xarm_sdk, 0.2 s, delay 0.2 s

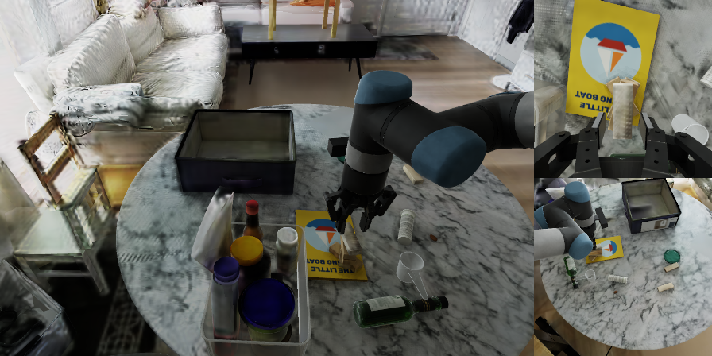R 615 3 118, 0 0 -100, -51 -86 0, 38. Camera 359 434 613, 60 -49 -63, -63 -78 0
arm.set_servo_cartesian([615.1, 3.3, 117.9, 179.8, 0.0, -30.6])
arm.set_gripper_position(383)

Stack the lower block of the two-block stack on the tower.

arm.set_servo_cartesian([637.5, -38.1, 112.6, 179.8, 0.0, -30.7])
arm.set_gripper_position(382)
